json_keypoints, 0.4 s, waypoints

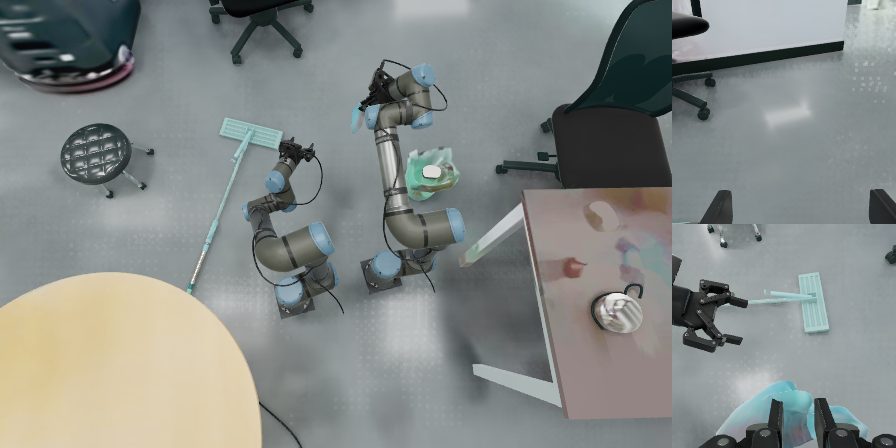R 555 -252 730, 36 53 -77, 83 -56 0, 23. L 604 -8 500, 74 -54 -40, -59 -81 0, 87. Camera -284 89 1960, 31 -9 -95, -27 -96 0
{"right": {"points": [511.3, -315.1, 822.0, 536.6, -239.7, 729.5, 572.4, -264.0, 729.7]}, "left": {"points": [515.1, 57.0, 548.2, 572.1, -51.4, 500.4, 635.5, 35.1, 500.3]}}

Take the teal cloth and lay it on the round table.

{"right": {"points": [511.4, -314.8, 822.2, 546.3, -246.1, 729.7, 562.8, -257.4, 729.8]}, "left": {"points": [432.6, -48.1, 677.5, 465.5, -173.3, 654.7, 548.6, -105.5, 654.7]}}
